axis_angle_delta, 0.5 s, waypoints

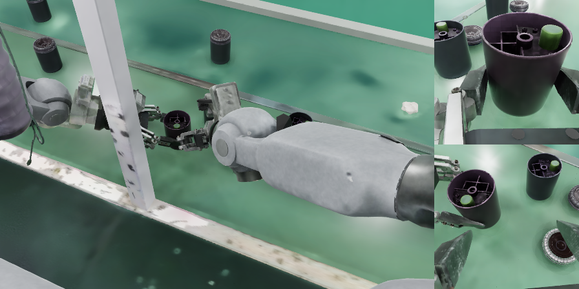R 564 36 124, 52 49 -70, 68 -73 0, 88. L 582 109 75, 40 -85 -35, -91 -42 0, 60. Camera 21 -227 790, 60 26 -76, 40 -92 0

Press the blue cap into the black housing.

right position: 1.5 -8.1 -4.5; rotation: -0.39 0.51 -0.77 0.7; gripper: 8.8
left position: 0.1 0.0 0.1; rotation: -0.58 -0.80 -0.13 0.1; gripper: 4.8
